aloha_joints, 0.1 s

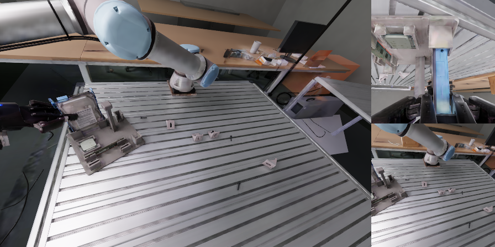R joints 20 -27 35 -33 -95 -185, 293 -497 114, -40 81 -42, -89 -45 -1, 25. Camera 721 -290 508, -61 32 -73, 29 94 17
[0.342, -0.472, 0.616, -0.582, -1.663, -3.222, 0.28]

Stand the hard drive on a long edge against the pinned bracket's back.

[0.340, -0.507, 0.581, -0.521, -1.664, -3.196, 0.00]
